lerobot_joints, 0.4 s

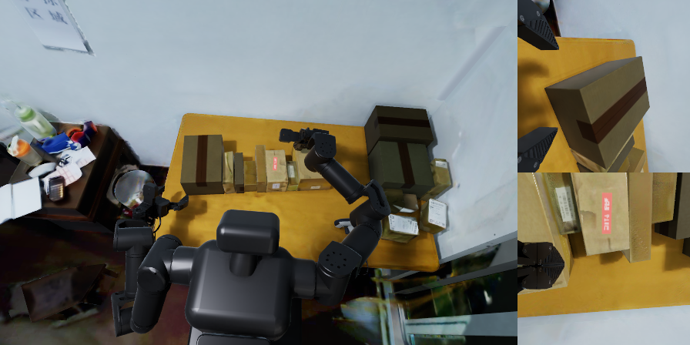R joints -64 -40 61 -96 17 49 73, 624 -168 169, 40 16 -90, 92 -3 40, 0. L joints 30 17 37 -149 14 63 -37, 368 341 113, 76 -22 -61, -27 -96 1, 108. Camera -137 -35 1259, 48 2 -88, 9 -100 2
{"right_j1.pos": -64.5, "right_j2.pos": -39.9, "right_j3.pos": 60.5, "right_j4.pos": -95.8, "right_j5.pos": 16.9, "right_j6.pos": 48.6, "right_j7.pos": 72.8, "right_grip.pos": 0, "left_j1.pos": 30.2, "left_j2.pos": 17.0, "left_j3.pos": 36.9, "left_j4.pos": -148.9, "left_j5.pos": 14.0, "left_j6.pos": 63.3, "left_j7.pos": -37.3, "left_grip.pos": 100}

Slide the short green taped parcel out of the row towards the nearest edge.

{"right_j1.pos": -69.0, "right_j2.pos": -35.4, "right_j3.pos": 65.8, "right_j4.pos": -88.0, "right_j5.pos": 19.4, "right_j6.pos": 43.7, "right_j7.pos": 75.9, "right_grip.pos": 0, "left_j1.pos": 30.2, "left_j2.pos": 17.0, "left_j3.pos": 36.9, "left_j4.pos": -148.9, "left_j5.pos": 14.0, "left_j6.pos": 63.3, "left_j7.pos": -37.3, "left_grip.pos": 100}
